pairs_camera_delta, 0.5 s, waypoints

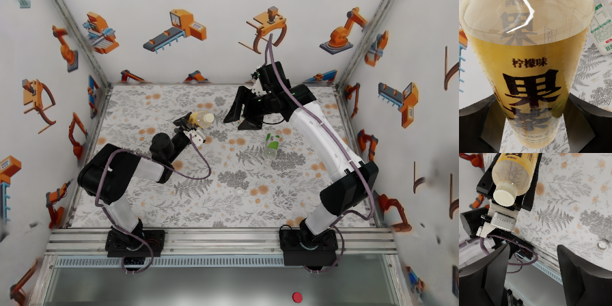R 15 -98 804, -63 4 77, 75 28 60, 57. L -130 -124 962, 58 -74 32, 63 67 39, 61. Camera 944, 1 -49 -87

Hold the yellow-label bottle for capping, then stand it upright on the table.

R: position x=+36 y=+8 z=-14 rotation rx=+15.5 ry=-1.4 rz=-19.7 grip=+1 | L: position x=-35 y=-55 z=+65 rotation rx=-19.3 ry=+18.6 rz=-9.5 grip=-4
